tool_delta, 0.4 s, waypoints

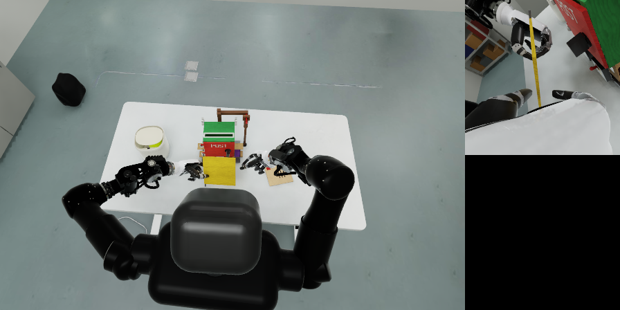R 33 968 462, -88 47 -10, 23 60 77, 24, tips -25 134 201, -32 176 214, -39 127 163, -60 130 156, -82 134 150. L -103 1016 445, 94 21 -28, 10 59 80, 4, tips 28 121 188, 30 163 197, 37 127 148, 58 132 141, 79 136 135. Camera 1099, -1 88 47, 100 1 0

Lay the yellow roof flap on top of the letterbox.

R498498499500495495499t500500500r500500500 L492504502500504504496t500500500i500500500
